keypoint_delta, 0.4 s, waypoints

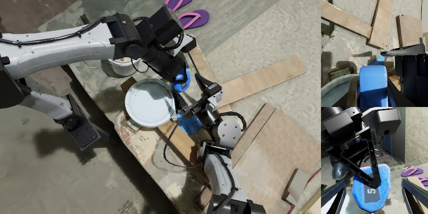R 83 572 233, -54 -10 83, 82 13 55, 88. L 65 570 258, 60 80 -10, 56 -50 -66, 32. Camera 744, 1 96 27, 100 -1 0

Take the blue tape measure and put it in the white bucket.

R539483422510510516516519503 L499495503488512519525480478
